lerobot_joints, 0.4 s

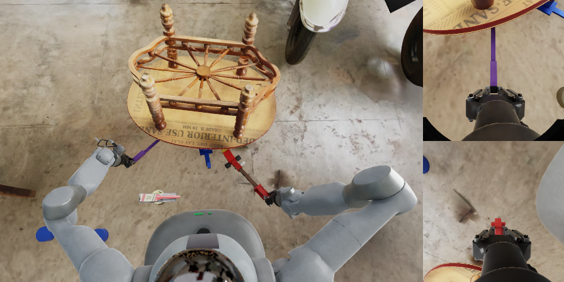R joints 43 39 -143 114 -84 -1 -19, 275 -310 155, 18 13 -97, -57 83 0, 20. L joints 11 -43 66 -47 -48 17 31, 489 404 34, 19 -18 -96, -71 -70 0, 20. Camera 149 -5 1426, 31 -3 -95, -1 -100 2
{"right_j1.pos": 42.6, "right_j2.pos": 39.1, "right_j3.pos": -143.1, "right_j4.pos": 113.8, "right_j5.pos": -84.2, "right_j6.pos": -1.0, "right_j7.pos": -18.6, "right_grip.pos": 21, "left_j1.pos": 10.6, "left_j2.pos": -42.7, "left_j3.pos": 65.6, "left_j4.pos": -46.6, "left_j5.pos": -48.4, "left_j6.pos": 17.3, "left_j7.pos": 31.1, "left_grip.pos": 21}

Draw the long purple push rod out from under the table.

{"right_j1.pos": 42.6, "right_j2.pos": 39.1, "right_j3.pos": -143.1, "right_j4.pos": 113.8, "right_j5.pos": -84.2, "right_j6.pos": -1.0, "right_j7.pos": -18.6, "right_grip.pos": 8, "left_j1.pos": 8.9, "left_j2.pos": -48.4, "left_j3.pos": 65.6, "left_j4.pos": -41.5, "left_j5.pos": -48.4, "left_j6.pos": 19.4, "left_j7.pos": 32.3, "left_grip.pos": 7}
